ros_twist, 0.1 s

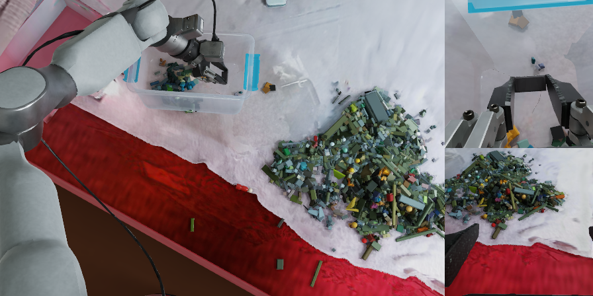R 305 -335 228, 80 20 -57, 25 -97 1, 100. L 609 286 75, 22 -48 -85, -91 -41 0, 30. Camera 125 25 1274, 25 14 -96, 48 -88 0

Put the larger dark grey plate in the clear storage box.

right_twist: {linear: {x: 0.000, y: 0.000, z: 0.000}, angular: {x: 0.00, y: 0.00, z: 0.00}}
right_gripper: {position: 0.100}
left_twist: {linear: {x: 0.028, y: -0.003, z: -0.054}, angular: {x: 0.01, y: -0.04, z: 0.03}}
left_gripper: {position: 0.000}
